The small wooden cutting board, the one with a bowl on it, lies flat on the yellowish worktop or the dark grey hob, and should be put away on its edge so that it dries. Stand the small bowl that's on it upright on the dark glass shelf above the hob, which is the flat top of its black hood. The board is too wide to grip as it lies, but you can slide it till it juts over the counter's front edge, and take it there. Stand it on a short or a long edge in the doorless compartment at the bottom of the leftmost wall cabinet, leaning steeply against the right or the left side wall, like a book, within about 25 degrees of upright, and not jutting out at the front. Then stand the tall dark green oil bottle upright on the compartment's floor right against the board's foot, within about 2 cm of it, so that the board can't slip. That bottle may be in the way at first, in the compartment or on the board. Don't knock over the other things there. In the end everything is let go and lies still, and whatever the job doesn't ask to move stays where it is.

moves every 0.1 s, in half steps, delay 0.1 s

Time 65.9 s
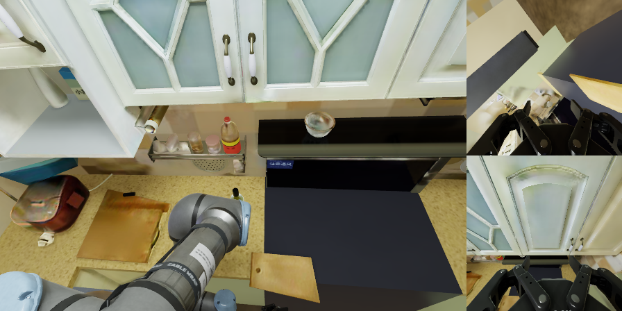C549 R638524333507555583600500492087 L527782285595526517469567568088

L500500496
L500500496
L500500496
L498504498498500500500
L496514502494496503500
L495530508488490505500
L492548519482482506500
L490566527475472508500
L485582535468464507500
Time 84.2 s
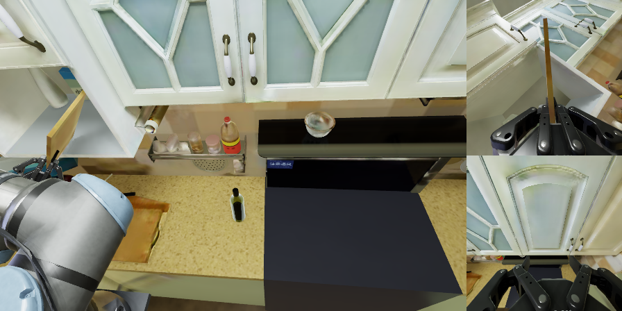C549 R638524333507555583600500492087 L349621374540462583570571499012

L529494536496502482490
L531494537496502482490
L531494537496502482490
L531494537496502482490
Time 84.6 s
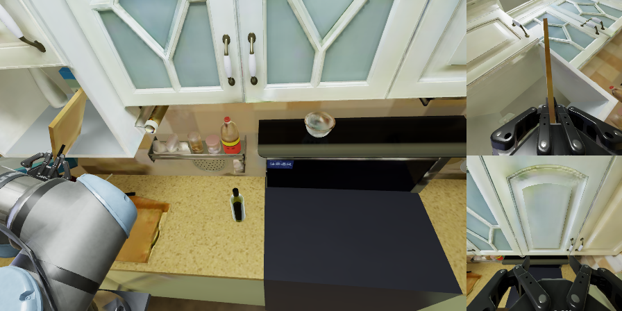C549 R638524333507555583600500492087 L352620378537460584575566498012

L527496532497500484490
L527496532497500484490
L527496532495500484490
L529494534495502484490
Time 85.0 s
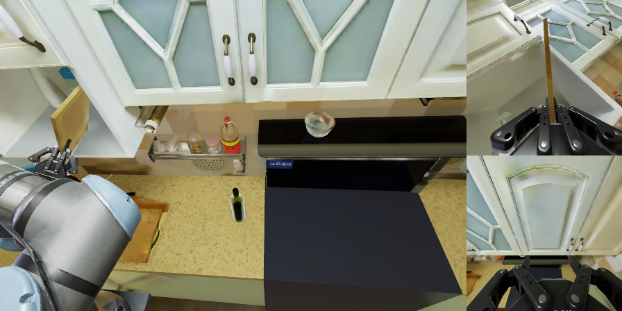C549 R638524333507555583600500492087 L356619382535459584580561497012

L531494535494502482490
L531494535496502482490
L531494537496502482490
L527494532497500484490
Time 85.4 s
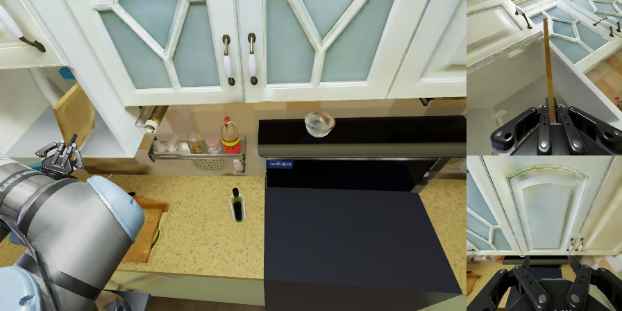C549 R638524333507555583600500492087 L359618386533458585583555495012

L527496532497500486490
L525498534495500486490
L527498536495500486490
L527498538495500486490
